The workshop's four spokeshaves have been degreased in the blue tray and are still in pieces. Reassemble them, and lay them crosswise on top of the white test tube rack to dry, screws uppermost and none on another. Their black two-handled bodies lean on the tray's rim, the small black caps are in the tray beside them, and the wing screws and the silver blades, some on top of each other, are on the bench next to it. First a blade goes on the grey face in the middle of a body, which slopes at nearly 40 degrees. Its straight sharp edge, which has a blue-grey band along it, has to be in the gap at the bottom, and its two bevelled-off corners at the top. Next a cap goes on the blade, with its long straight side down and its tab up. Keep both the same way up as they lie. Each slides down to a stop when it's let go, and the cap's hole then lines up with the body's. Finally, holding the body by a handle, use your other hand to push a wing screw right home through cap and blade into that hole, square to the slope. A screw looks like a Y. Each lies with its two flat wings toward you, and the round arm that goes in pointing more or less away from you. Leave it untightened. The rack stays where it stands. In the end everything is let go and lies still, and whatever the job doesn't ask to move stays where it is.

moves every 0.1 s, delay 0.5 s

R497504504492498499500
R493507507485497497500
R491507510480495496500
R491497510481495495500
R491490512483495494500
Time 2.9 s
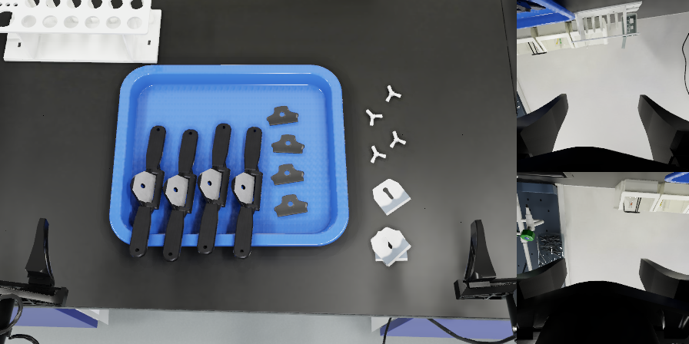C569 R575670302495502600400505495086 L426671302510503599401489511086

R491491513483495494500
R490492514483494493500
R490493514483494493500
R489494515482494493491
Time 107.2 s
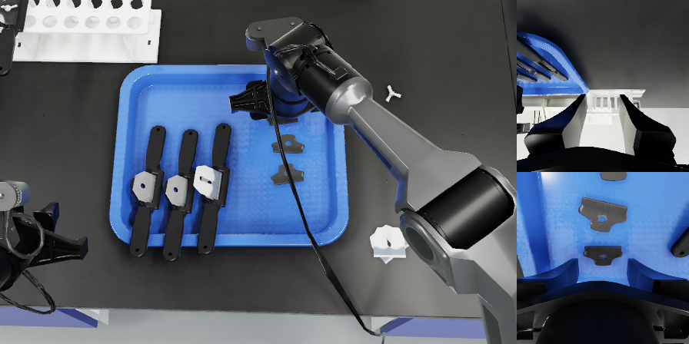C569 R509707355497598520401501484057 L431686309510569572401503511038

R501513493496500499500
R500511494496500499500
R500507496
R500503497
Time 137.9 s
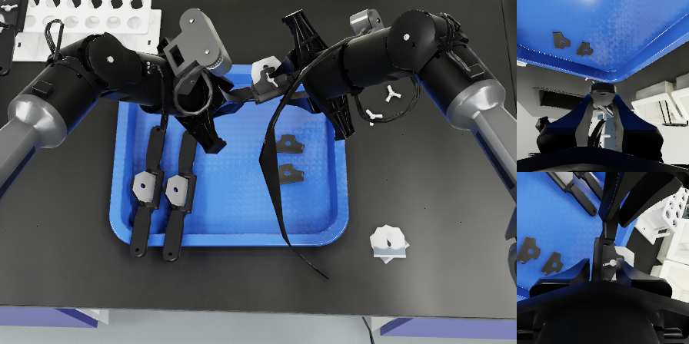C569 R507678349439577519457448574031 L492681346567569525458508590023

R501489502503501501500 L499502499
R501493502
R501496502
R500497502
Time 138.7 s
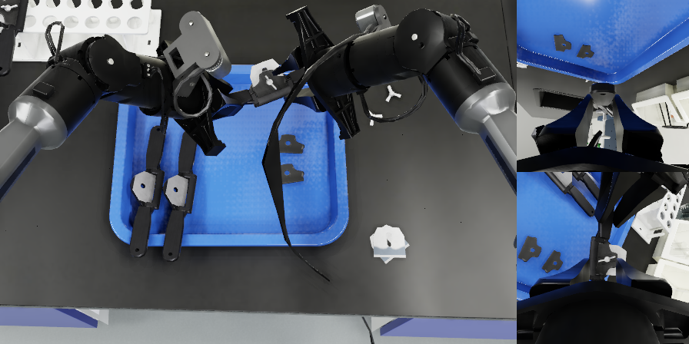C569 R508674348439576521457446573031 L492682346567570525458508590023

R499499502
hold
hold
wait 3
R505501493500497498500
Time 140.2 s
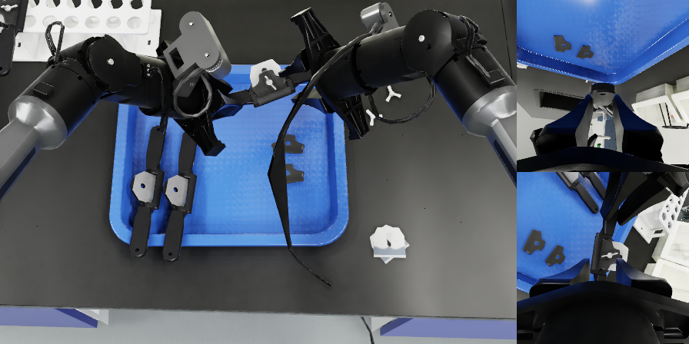C569 R511674346442579520451446568031 L492682346567570525458508590023

R529530465498482483507 L459500512501481500490
R521523472497486488500 L468500511501485500490
R520523473497486488507 L467500511501485500490
R521524471497485487507 L464500511501484500490
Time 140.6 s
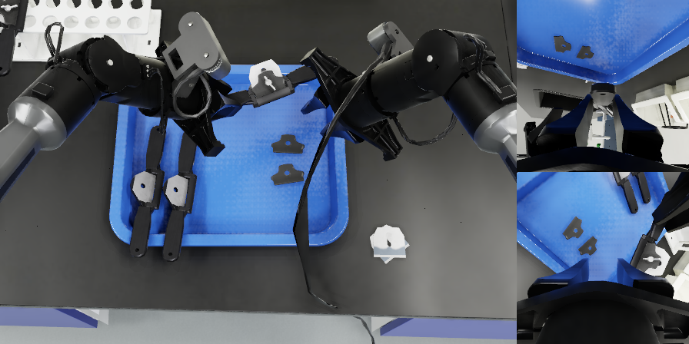C569 R520681337452587512431454556034 L491682345566570526457508590023

R520524472496487487500 L466500510500485500490
R522525471496486486508 L463500512501483500490
R524526470497485485507 L459500513501482500490
R522524473497487487500 L464501512501484501490
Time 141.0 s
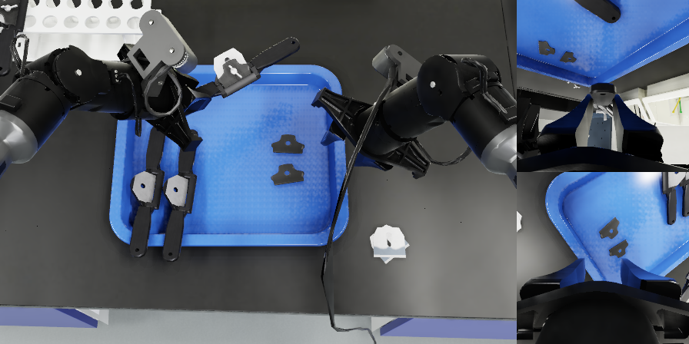C569 R528686330463593508417464543043 L480682348561570537443507582023

R523526474497486486500 L462501513502483501490
R525527474497486485500 L458500513502482501490
R523525477497487486500 L463501512502484501490
R522525478497488487500 L461500514502483501490
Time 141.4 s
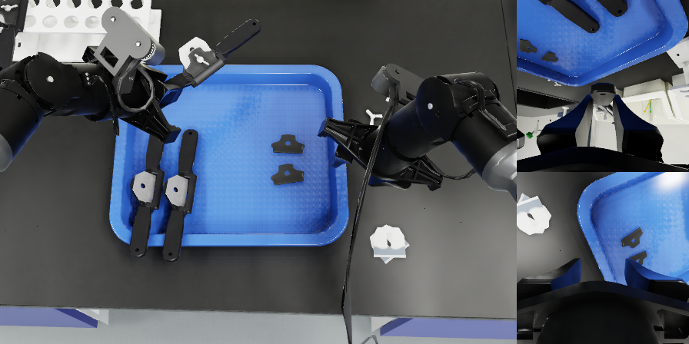C569 R533691323473596505409473532053 L469681350555570547430507571023

R521526479497488487500 L458500514502482501490
R519524481497489488500 L462500513502484502490
R518523482497490488500 L460499515503483502490
R518523483497490488500 L457499518503482502490
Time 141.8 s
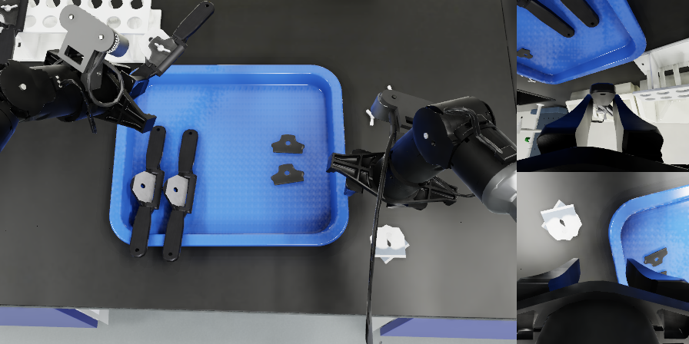C569 R538696317483599503403483519054 L458680353545569556418507557023

R516521485496491489500 L462499516503484502490
R514517488496494491500 L463500520504484502490
R512513490496496493500 L465500522504484502490
R511512491495497494500 L469500522504486503490
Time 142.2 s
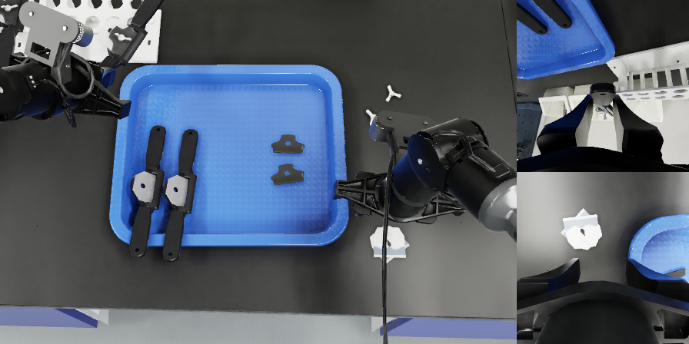C569 R542701313491600503401491510054 L447680355535569563410507542023

R511511491495497494500 L472499524504487503490
R511511491495497494500 L477498524505489503490
R511511491495497494500 L479498524505491503490
R510510492495497495500 L482497523505493503490
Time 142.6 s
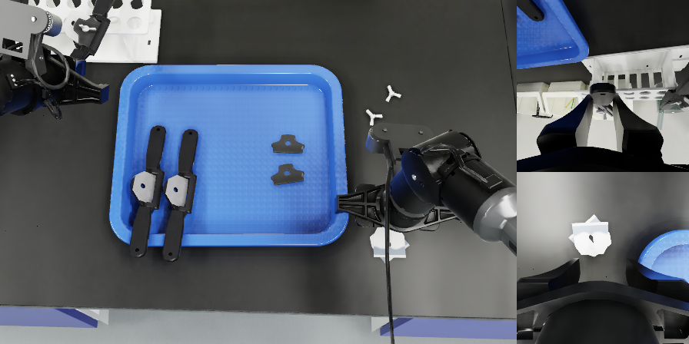C569 R544704311496600503400495504054 L436680358524569568404507526023

R507508493496498496500 L486496519505495504490
R504505495497499497500 L488495518506496504490
R503503496 L488495518506496504490
R501502497 L488495520506497503490
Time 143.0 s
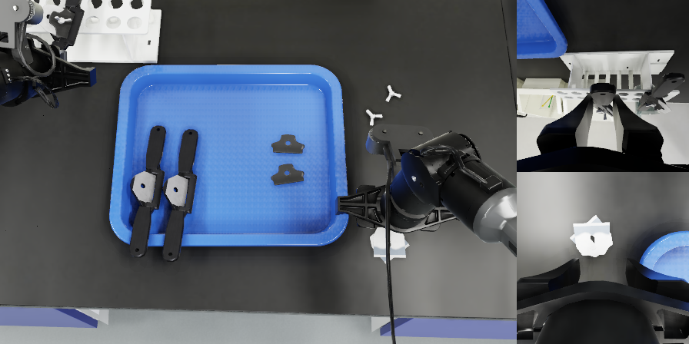C569 R545704311497600503400496503054 L430681362514570570401507513023

R500501498 L488494521506497503490
L488494521506496504490
L490494518506497504490
L492494515506499504490
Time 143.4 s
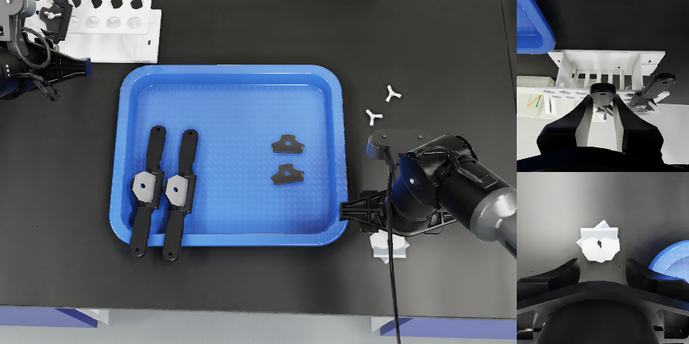C569 R546706310500600501400500501054 L427682364509570571400507506023

L494493513506500504490
L495492513507501504490
L495492513507501504490
L495492513506501504490
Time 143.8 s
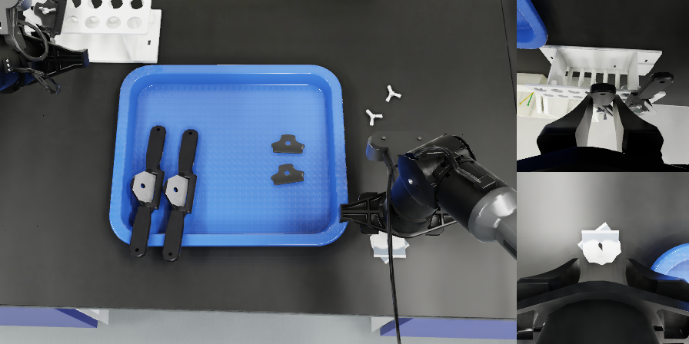C569 R546706309500600500400500501054 L425683366507570571400508502023

L496494511505501504490
L498496507503501502490
L499497504
L500498502
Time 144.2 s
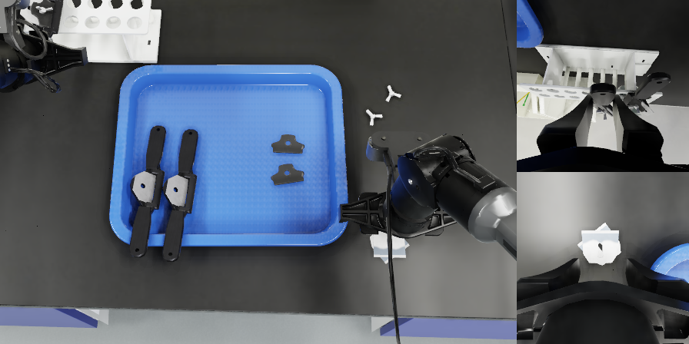C569 R546706309500600500400500501054 L424683367505570571400507500023

hold
hold
hold
hold
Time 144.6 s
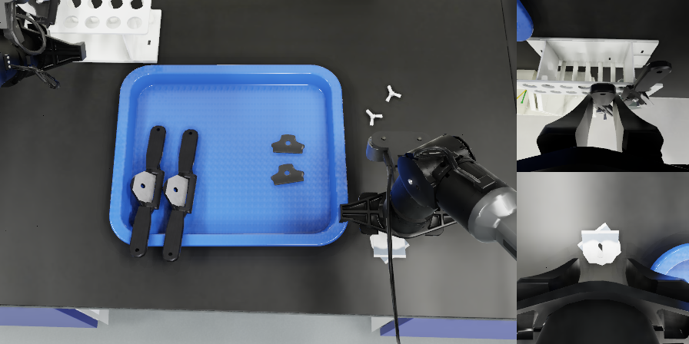C569 R546706309500600500400500501054 L423682369504567574400504502023

R500502496 L500507500
R500505492 L500513500
R499504493 L500513499
R498504496 L500516497
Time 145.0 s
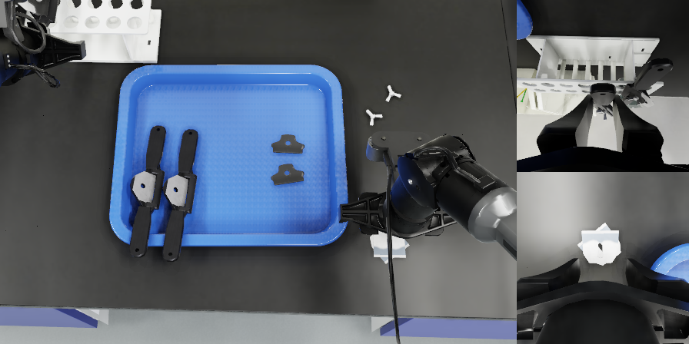C569 R546706309500600500400500501054 L423681370504567574400504502023

R497504498503501502500 L501516496
R497502499503501502500 L501514497
R497502502503500502500 L501513497
R497502503503500502500 L501512497
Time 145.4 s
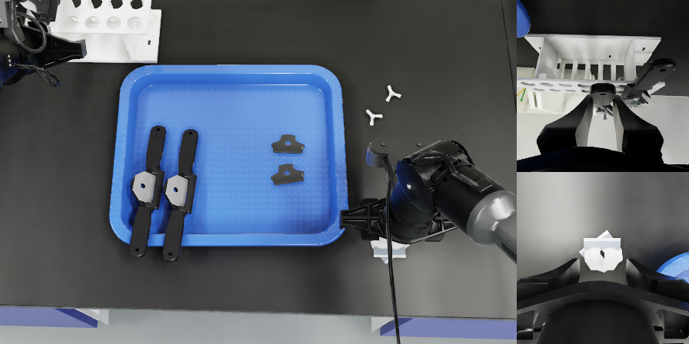C569 R547708306502600498400502501054 L423682371504566575400504502023

R497503504503500502500 L501509497
R497504504503500502500 L501507496
R497505504503500502500 L501505496
R497506503 L501505496
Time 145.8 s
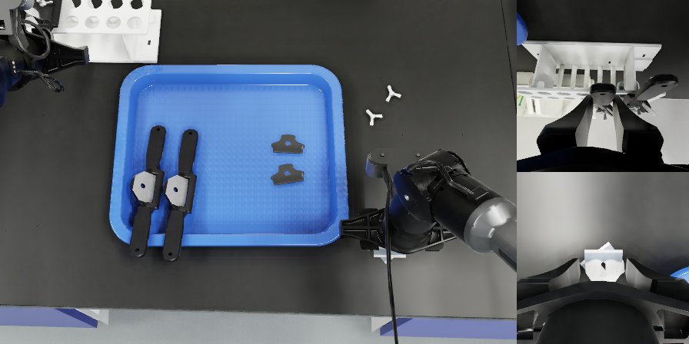C569 R547710304502600497400503501054 L423686371504566575400504502023

R497504503 L501505496
R497502504 L501505496
R497502503 L501504497
R498502503 L501503497
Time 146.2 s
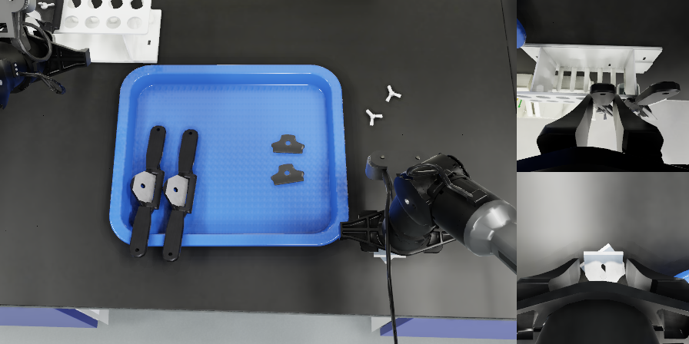C569 R547711304502600498400502501054 L423687371504566575400504502023

R498502503 L501503497
R497502503 L500503497
R498502503 L500503497
R498502503 L500503497
